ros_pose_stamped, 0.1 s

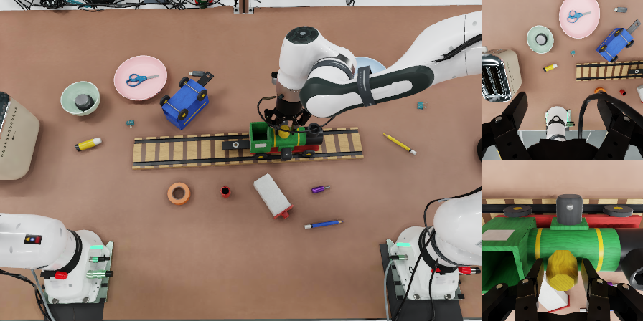R 358 -116 126, -19 1 -98, 3 -100 -2, 48. L 513 482 540, 0 0 -100, -1 -100 0, 87. Camera -94 16 1035, 36 1 -93, -1 -100 -1
right_pose: {position: {x: 0.3577, y: -0.1160, z: 0.1261}, orientation: {x: -0.995, y: -0.018, z: 0.094, w: 0.006}}
right_gripper: {position: 0.0476}
left_pose: {position: {x: 0.5133, y: 0.4822, z: 0.5401}, orientation: {x: 1.000, y: -0.004, z: -0.001, w: 0.002}}
left_gripper: {position: 0.0874}

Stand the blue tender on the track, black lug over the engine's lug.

right_pose: {position: {x: 0.3614, y: -0.1172, z: 0.1385}, orientation: {x: -0.996, y: -0.019, z: 0.087, w: 0.005}}
right_gripper: {position: 0.0475}
left_pose: {position: {x: 0.5126, y: 0.4634, z: 0.5109}, orientation: {x: 1.000, y: -0.029, z: -0.005, w: -0.002}}
